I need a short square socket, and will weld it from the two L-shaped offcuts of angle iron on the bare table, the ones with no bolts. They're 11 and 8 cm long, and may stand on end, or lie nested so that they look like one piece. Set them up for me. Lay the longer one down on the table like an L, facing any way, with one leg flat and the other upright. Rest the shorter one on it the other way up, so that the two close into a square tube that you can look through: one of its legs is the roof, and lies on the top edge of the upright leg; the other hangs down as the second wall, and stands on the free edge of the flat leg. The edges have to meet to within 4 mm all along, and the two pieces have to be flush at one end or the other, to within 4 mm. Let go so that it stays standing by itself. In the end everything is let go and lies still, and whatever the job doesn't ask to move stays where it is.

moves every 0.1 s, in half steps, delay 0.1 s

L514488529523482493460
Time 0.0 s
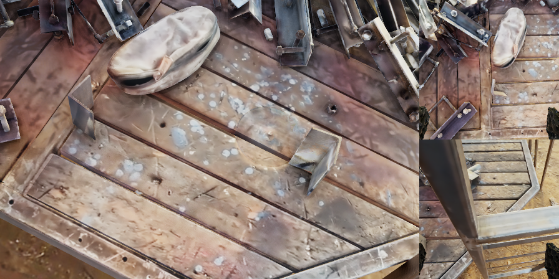C563 R594601281540557572588500452094 L476600347525588540587498450094

L527476556544464487460
L557482542559452476460
L577478521570446466479
L598492487569448457488
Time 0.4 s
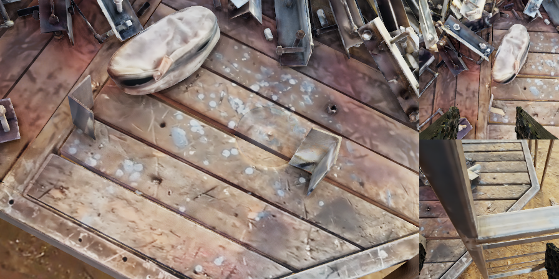C563 R594601281540557572588500452094 L483604349523581553591501458041

L607498472567450452500
L617512460557456449500
L619520453552462447500
L620528446548466449500
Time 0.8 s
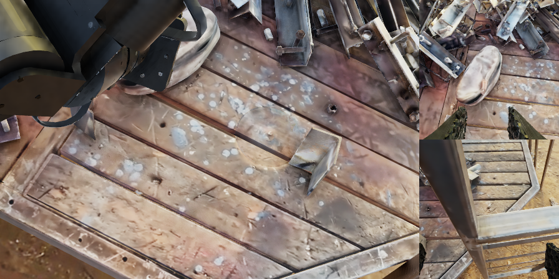C563 R594601281540557572588500452094 L504614337529563573593499464035

L623538442543470451500
L624552438539472459500
L618558434539476463500
L613562433539478469500
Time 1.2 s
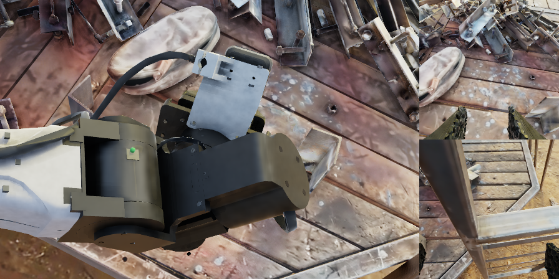C563 R594601281540557572588500452094 L527628322533546583594493466035

L608568431540480476500
L609566438535486480500
L618556440531492481500
L589542469522494489500
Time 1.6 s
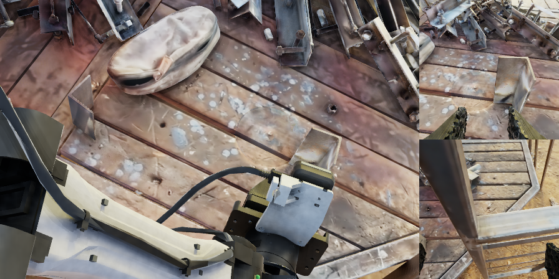C563 R594601281540557572588500452094 L546647309532533589594499466035

L558540494512496502500
L523516508508496503500
L509498507508496503500
L505490507507496502500
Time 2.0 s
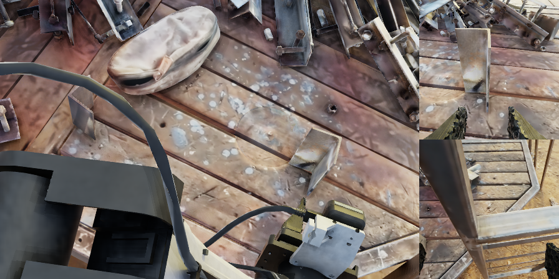C563 R594601281540557572588500452094 L555655305533529590594499466035

L503492507508496503500
L501494508508496503500
L501494508508496503500
L498494507508496503500
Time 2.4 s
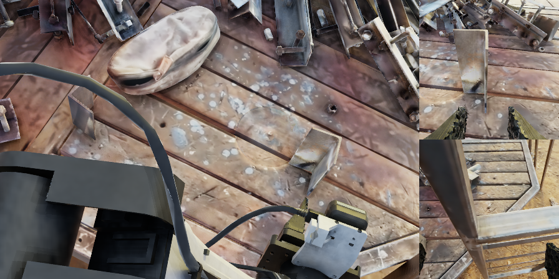C563 R594601281540557572588500452094 L555655305533529590594499465035

L498494507507496502500
L498496505
L498498505
L499498503
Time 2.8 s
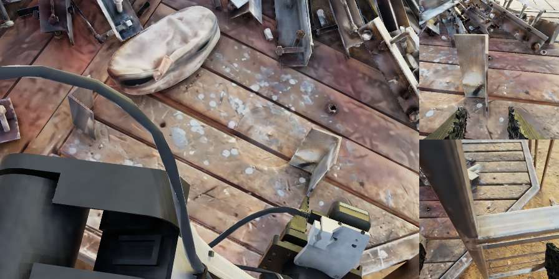C563 R594601281540557572588500452094 L555655306532526591594501467035

hold
hold
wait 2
L512498504498502494500
L525494509496506491500
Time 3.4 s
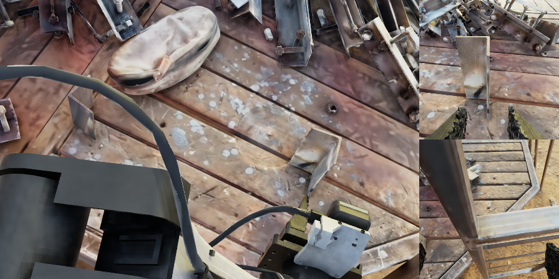C563 R594601281540557572588500452094 L555654306531526591594501467035

L532496522496506491500
L533502530494506491500
L529514536495508498500
L526522537496508500500
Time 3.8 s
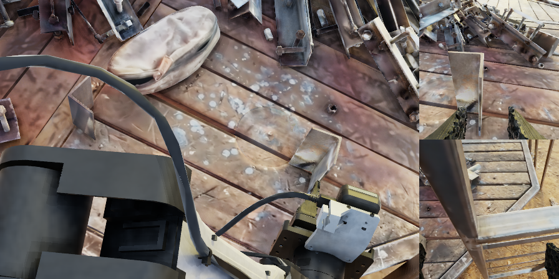C563 R594601281540557572588500452094 L559652311532524592595496468035

L518528536495508504500
L513532533496508506500
L502536527496506510500
L494538522496504512500
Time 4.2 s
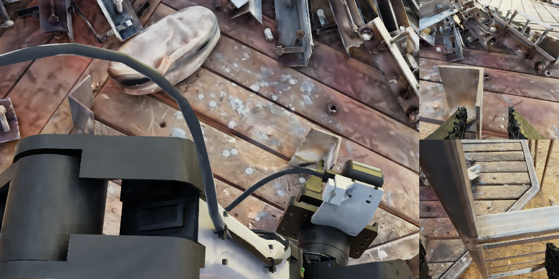C563 R594601281540557572588500452094 L561654319530523592595497470035

L493534509496506510500
L496528500494508507500
L500524494493508505500
L501522491495508504500
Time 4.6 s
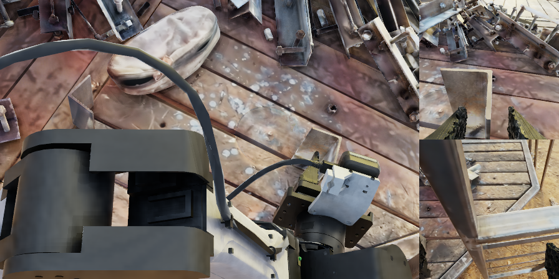C563 R594601281540557572588500452094 L560655321528524593596500471035

L501522491495508504500
L500520494495508504500
L500518494494506502500
L500514494496506501500
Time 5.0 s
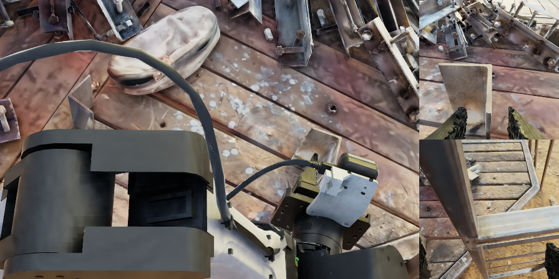C563 R594601281540557572588500452094 L560657321529525592595501469035

L503506497
L501504497
hold
hold
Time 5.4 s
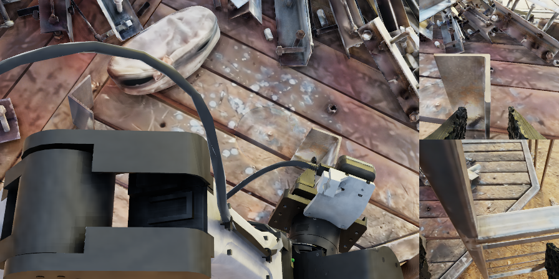C563 R594601281540557572588500452094 L560658321531527591594501467035

hold
hold
L500500500500498500466
L500498500500498500466
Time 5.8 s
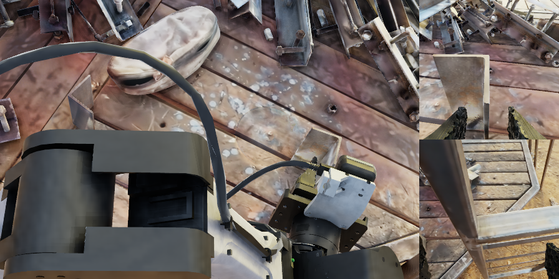C563 R594601281540557572588500452094 L560658321531527591594501467025

L500498500500498500486
L498498501
L498498501
L498498501
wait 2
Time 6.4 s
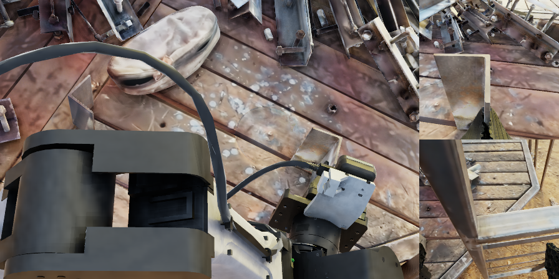C563 R594601281540557572588500452094 L560658321531527591594500467003

hold
hold
hold
hold
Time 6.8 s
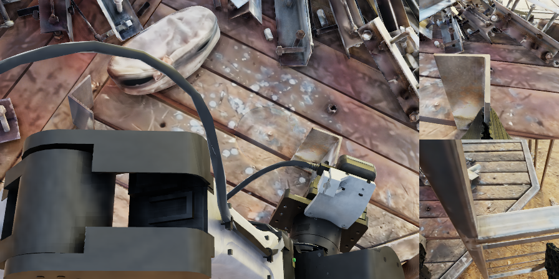C563 R594601281540557572588500452094 L560658321531527591595500468003

L497494499501500504498
L497486497500502506498
L492478497495508515498
L488472496487514522498
L474480489475526540498
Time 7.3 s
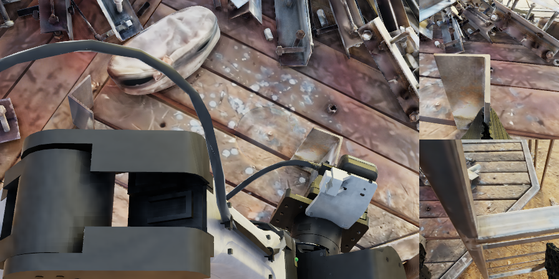C563 R594601281540557572588500452094 L560658320531529591594503467003

L465490482462538552498
L457492483456542556498
L451494485452546558498
L448494484452546558498
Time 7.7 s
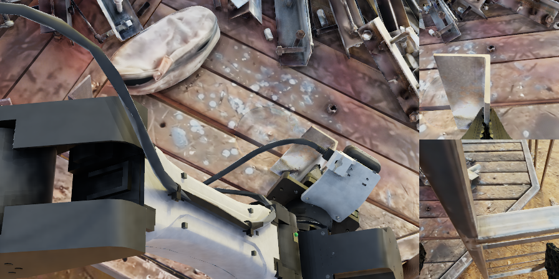C563 R594601281540557572588500452094 L555658319534551579585519451003

L450492481451548556498
L451490479453548555498
L452488476452548553498
L452484476453548551498
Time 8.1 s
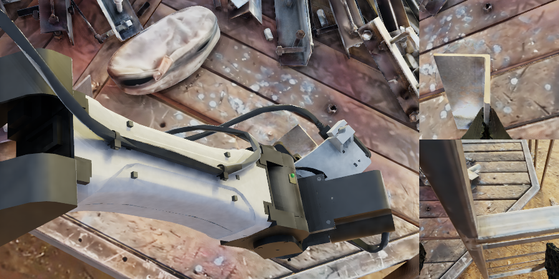C563 R594601281540557572588500452094 L548659318527577558568528432003

L453478478452548547498
L450478477452550547498
L447482474449550550498
L435494466444554559498
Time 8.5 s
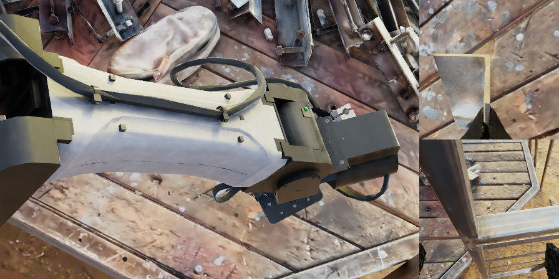C563 R594601281540557572588500452094 L540657318513592536546526415003

L418504457439556567498
L418504462440554565498
L425496469442550560498
L455500485453542544498
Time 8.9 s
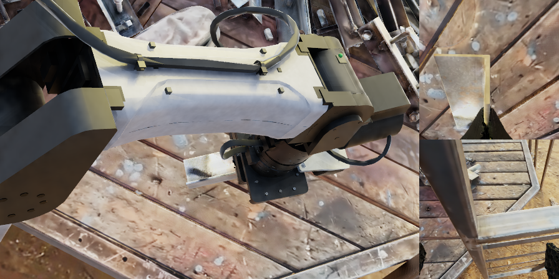C563 R594601281540557572588500452094 L533658316489599513519515403003

L477508496460536535498
L494522502473524519498
L507530506483512507498
L502518499488506503498
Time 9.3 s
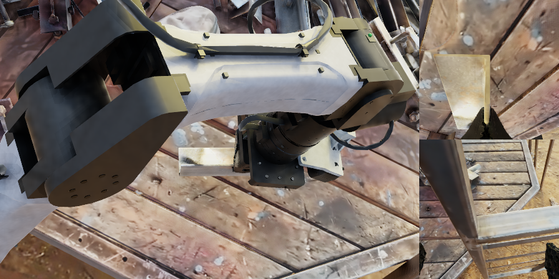C563 R594601281540557572588500452094 L532662319474597503503504400003

L503504497490502497498
L507496495492502497498
L506494493491502495498
L506494493491502495498
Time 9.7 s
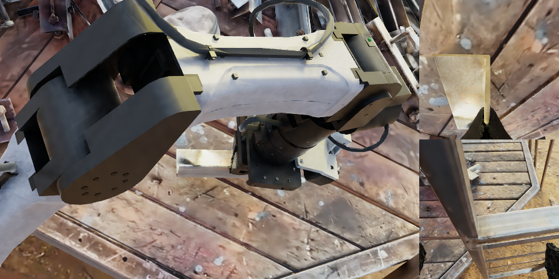C563 R594601281540557572588500452094 L532664319473596503502503400003

L503496492492500497498
L502496495492500497498
L503496497495500498498
L501496497
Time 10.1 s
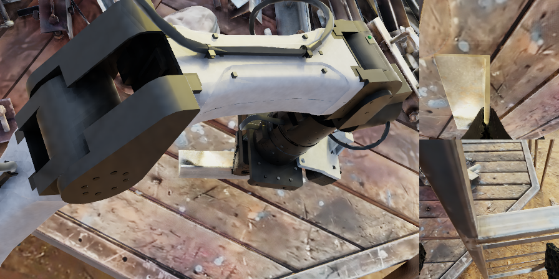C563 R594601281540557572588500452094 L532664319474597501501501400003

L499498496
L497498497
L495498498
L495500498
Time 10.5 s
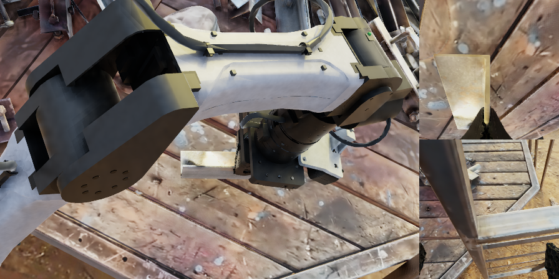C563 R594601281540557572588500452094 L533664319475597500501500400003

L495500498
L495498498
L495498498
L495500498
L503506501501500497498
L508514503
L510524504502500495498
L510536504502500495498
L508544503
L508544503
L508540503501500497498
L508536503
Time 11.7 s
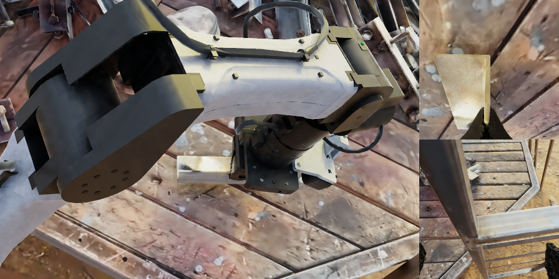C563 R594601281540557572588500452094 L532667318474597499501500400003

L506532504
L503530501500500500498
L503526501
L505522502
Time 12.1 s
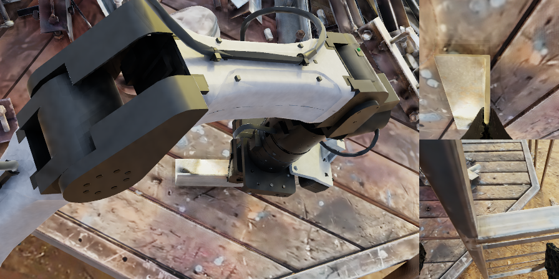C563 R594601281540557572588500452094 L531669318474597499501499400003

L506520504
L506520504
L506520504
L505518502
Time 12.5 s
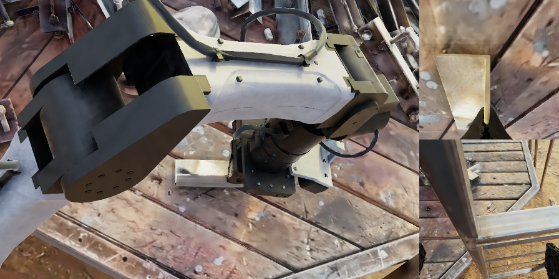C563 R594601281540557572588500452094 L532670318474597499501499400003

L503512503
L503506501
L503506501
L503506501
L503506501
L503504501
L503504501
L503504501
L503504501
L503504501
L501504502
L503504501502500499536
L503504501500500500536
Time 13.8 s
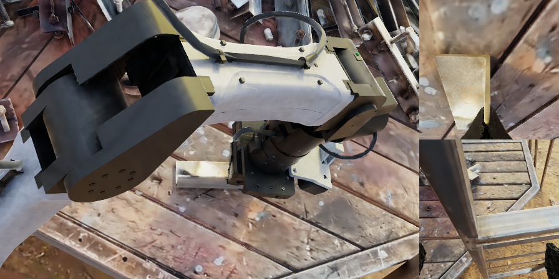C563 R594601281540557572588500452094 L532672318474597499501499400008

L501500502500500500524
L501494502
L498492501
L498492501
